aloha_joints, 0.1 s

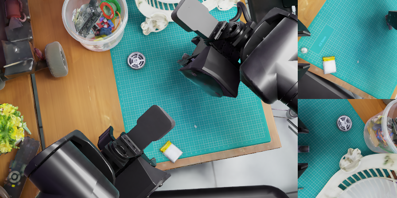R joints -19 -22 41 -86 -11 58 22, 464 -103 51, 32 34 -88, 73 -68 0, 49. L joints -5 29 -52 -118 15 76 -9, 278 41 55, 19 -33 -92, -86 -51 0, 47. Camera 167 45 1010, 22 -4 -97, -19 -98 0
[-0.095, 0.509, -0.902, -2.063, 0.257, 1.333, -0.156, 0.45, -0.328, -0.383, 0.708, -1.503, -0.189, 1.005, 0.383, 0.47]

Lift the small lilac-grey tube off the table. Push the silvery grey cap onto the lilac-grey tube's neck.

[-0.100, 0.505, -0.911, -2.053, 0.255, 1.328, -0.158, 0.45, -0.337, -0.379, 0.718, -1.492, -0.186, 1.001, 0.388, 0.46]
